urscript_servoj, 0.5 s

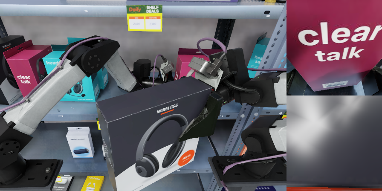R joints 35 40 11 0 -80 -26, 26 -89 155, -46 89 -8, 89 46 -2, 62. L joints -42 152 92 56 58 0, 341 -194 36, -18 -98 -3, -98 18 4, 87. Camera -256 -4 424, 84 -3 -55, -3 -100 1
servoj([0.6179, 0.6901, 0.1985, 0.0033, -1.4049, -0.4614]) # right
rq_move(73) # right
servoj([-0.7383, 2.6462, 1.6126, 0.9833, 1.0122, 0.0032]) # left
rq_move(1) # left

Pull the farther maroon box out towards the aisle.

rq_move(195) # right
servoj([-0.7381, 2.6417, 1.6126, 0.9888, 0.9979, 0.0082]) # left
rq_move(0) # left
